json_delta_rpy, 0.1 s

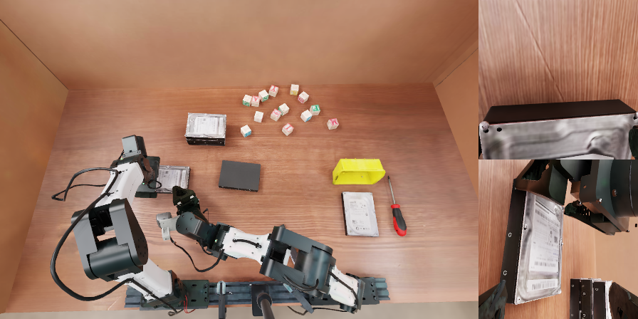R 280 251 81, 72 58 -37, 46 0 89, 70. L 357 361 31, 18 14 -97, 98 -4 18, 90. Camera 74 56 881, 38 0 -92, -1 -100 0

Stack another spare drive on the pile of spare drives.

{"left": {"position": {"x": 2.0, "y": 0.7, "z": 1.6}, "rotation": {"roll": 0.0, "pitch": 1.5, "yaw": 0.1}, "grip": 0.95}}
